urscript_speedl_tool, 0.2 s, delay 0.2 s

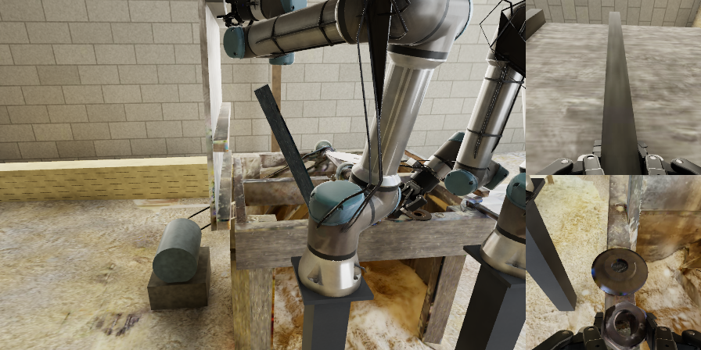R 443 502 930, -63 77 -7, -10 1 99, 45. L -135 -126 1131, -72 -2 70, -2 100 0, 37. Camera 531, 0 37 93, 100 0 0

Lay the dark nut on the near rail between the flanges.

speedl(in_tool([0.078, 0.000, -0.120, 0.01, -0.04, 0.01]), a=5) # right
rq_move(0) # right
speedl(in_tool([0.013, 0.000, -0.010, 0.00, 0.00, 0.00]), a=5) # left
rq_move(254) # left
